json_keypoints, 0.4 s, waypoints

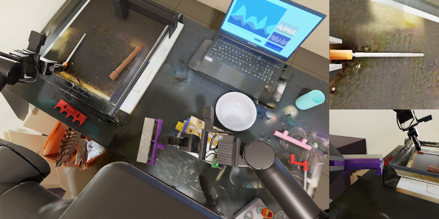R 244 66 194, -28 86 -43, 20 -39 -90, 8. L 317 652 70, 48 6 -88, 10 -100 -1, 32. Camera 166 16 899, 24 13 -96, 49 -87 0
{"right": {"points": [276.9, -36.9, 246.4, 240.8, 71.4, 206.9, 246.3, 60.4, 181.7]}, "left": {"points": [259.5, 645.7, 175.1, 319.5, 626.3, 69.7, 314.4, 678.5, 70.2]}}

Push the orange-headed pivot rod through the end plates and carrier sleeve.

{"right": {"points": [277.2, -36.9, 246.5, 241.8, 69.8, 203.4, 245.7, 62.0, 185.4]}, "left": {"points": [268.8, 645.8, 155.7, 328.8, 625.4, 50.4, 323.7, 678.7, 50.8]}}
